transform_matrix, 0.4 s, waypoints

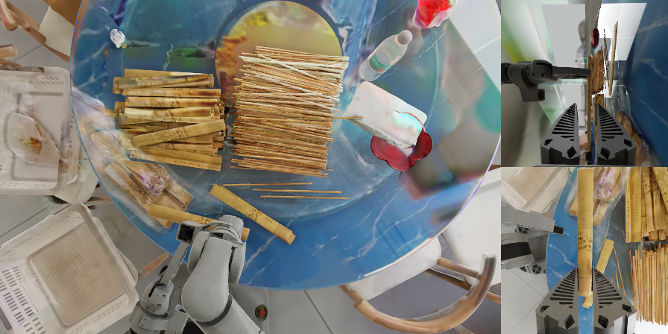R 552 -124 149, 0 0 -100, 97 -24 0, 32. L 511 -11 149, 90 -43 0, 0 0 -100, 46. Camera 667 -175 1007, 6 -1 -100, 1 -100 1
right matrix: 0.238 0.971 -0.004 0.552 0.971 -0.238 0.002 -0.124 0.001 -0.005 -1.000 0.149; gripper: 0.032
left matrix: -0.431 -0.001 0.902 0.511 -0.902 0.004 -0.431 -0.011 -0.003 -1.000 -0.002 0.149; gripper: 0.046

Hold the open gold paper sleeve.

right matrix: 0.235 0.972 -0.004 0.552 0.972 -0.235 0.001 -0.125 0.000 -0.004 -1.000 0.149; gripper: 0.030
left matrix: -0.431 0.000 0.902 0.521 -0.902 0.003 -0.431 -0.015 -0.003 -1.000 -0.002 0.147
